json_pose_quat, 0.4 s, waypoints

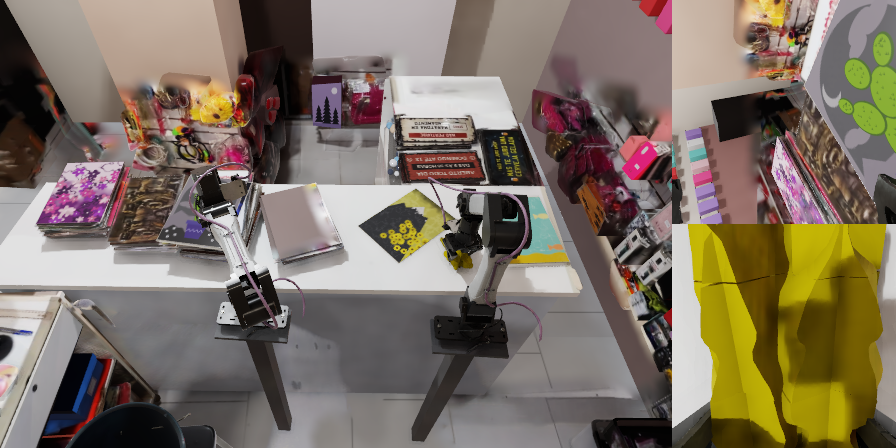R 259 -306 34, -1 0 -100, 34 -94 0, 54. L 269 455 286, 81 40 -43, -38 -19 -90, 89. Camera -588 28 1178, 64 5 -77, 7 -100 0
{"right": {"position": [0.259, -0.306, 0.034], "rotation": [0.002, -0.985, -0.170, 0.005], "gripper": 0.054}, "left": {"position": [0.269, 0.455, 0.286], "rotation": [0.455, -0.717, 0.447, -0.283], "gripper": 0.089}}

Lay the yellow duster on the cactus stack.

{"right": {"position": [0.268, -0.263, 0.105], "rotation": [0.001, -0.984, -0.176, 0.005], "gripper": 0.013}, "left": {"position": [0.269, 0.455, 0.285], "rotation": [0.454, -0.717, 0.447, -0.283]}}
